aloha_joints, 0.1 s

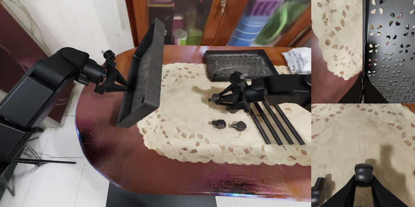R joints -28 55 47 -93 -46 45 28, 489 -205 50, 21 69 -69, 96 -27 2, 25. L joints 27 -37 -31 103 105 29 -75, 486 117 126, -10 -84 -53, -4 -53 85, 2. Torso joints 120. Base. Camera 220 25 487, 50 1 -87, 1 -100 -1
[0.470, -0.650, -0.540, 1.806, 1.824, 0.510, -1.307, 0.02, -0.493, 0.955, 0.815, -1.624, -0.806, 0.784, 0.496, 0.25, 0.120, 0.000, 0.000, 0.000]

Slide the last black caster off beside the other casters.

[0.605, -0.677, -0.686, 1.758, 1.781, 0.555, -1.296, 0.00, -0.492, 0.946, 0.818, -1.610, -0.800, 0.788, 0.492, 0.00, 0.120, 0.000, 0.000, 0.000]
